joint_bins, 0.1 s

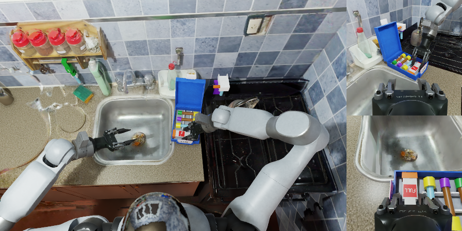R joints -126 -57 56 103 81 -2 -25, 447 -82 19, 8 57 -82, 99 -13 1, 40. L joints 142 -9 -101 -127 -69 25 34, 388 152 196, 41 -77 -50, -88 -47 0, 52. Camera 21 -42 1143, 43 1 -90, -3 -100 -2

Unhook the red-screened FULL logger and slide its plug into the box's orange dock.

136 133 125 131 127 127 121 102 128 128 128 128 128 128 128 129
